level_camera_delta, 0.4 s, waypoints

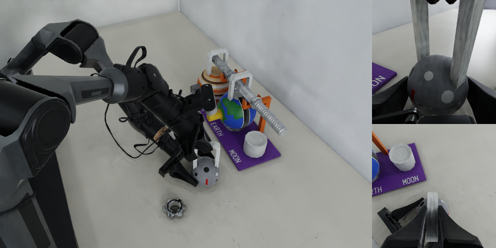R 39 530 464, 56 83 3, 6 0 -100, 14. L 36 636 468, 74 24 -63, -65 0 -76, 75. Camera 669, -1 71 71, 100 1 0

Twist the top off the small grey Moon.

R500501500500477500486 L500500500500500500459
